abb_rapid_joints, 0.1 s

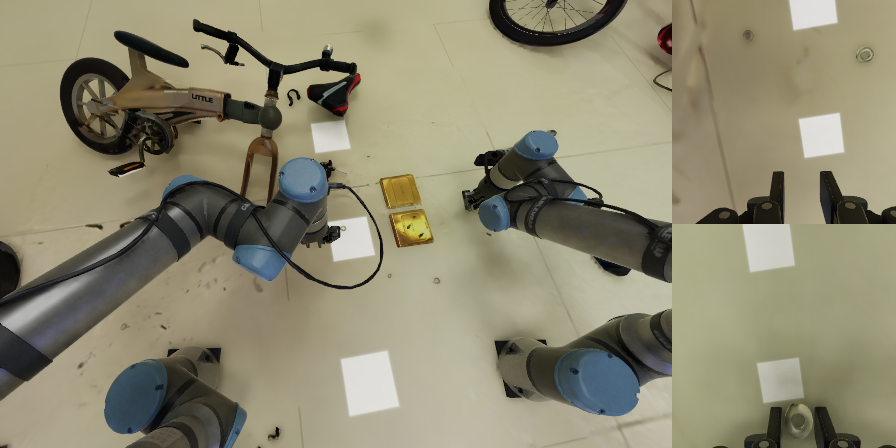R joints -69 -105 -124 -42 91 21, 480 -397 17, 0 0 -100, 1 -100 0, 24. L joints -119 -89 -117 -65 90 -29, 319 118 150, 0 0 -100, 0 -100 0, 26. Camera 108 74 817, 37 -2 -93, -2 -100 1
T_ROB_R: MoveAbsJ [-68.5,-105.3,-123.6,-42.1,91.3,20.7], vmax, fine, tool0;
T_ROB_R: g_MoveTo 24.2;
T_ROB_L: MoveAbsJ [-118.9,-89.3,-117.4,-64.9,89.9,-29.1], vmax, fine, tool0;
T_ROB_L: g_MoveTo 26.3;

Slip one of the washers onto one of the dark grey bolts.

T_ROB_R: MoveAbsJ [-68.6,-105.7,-123.6,-41.9,91.3,21.0], vmax, fine, tool0;
T_ROB_R: g_MoveTo 24.6;
T_ROB_L: g_MoveTo 25.7;
